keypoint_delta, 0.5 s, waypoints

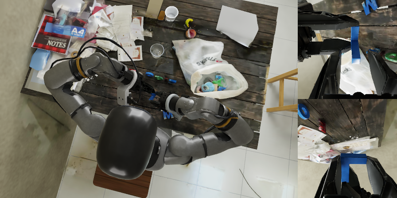R 17 599 102, -63 71 32, -55 -12 -83, 31. L 2 583 126, 66 71 -24, -64 70 32, 32. Camera 800, 0 99 16, 100 0 0

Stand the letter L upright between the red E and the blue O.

R500500500483496475517504526 L499501501521477488480523509
